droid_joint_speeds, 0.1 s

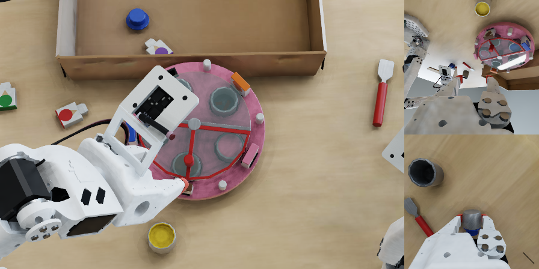R joints 19 1 15 65 -110, 192 -288 20, 11 -13 -98, -72 -69 1, 27. L joints 61 -38 8 76 110, 97 16 151, 30 -60 -74, 75 63 -20, 33. Camera -120 -2 700, 42 -3 -91, -4 -100 1

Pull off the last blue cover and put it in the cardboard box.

[-0.10, -0.45, -0.21, 0.67, 0.31, 0.85, -0.02, 0.45, -0.86, 0.42, 0.24, 0.72]
